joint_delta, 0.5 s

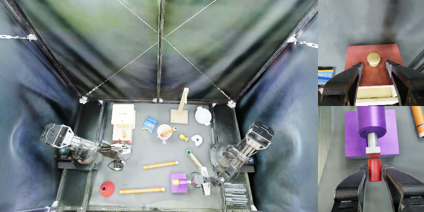R joints 55 -16 61 -64 35 105, -161 -224 71, -3 64 -77, 100 4 -1, 18. L joints -10 -9 49 29 59 60, 65 239 67, 44 3 -90, -5 100 2, 40. Camera -228 11 1225, 45 -1 -89, 2 -100 3

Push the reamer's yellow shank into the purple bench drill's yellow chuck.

R500500500500500500482 L872425349199631975501
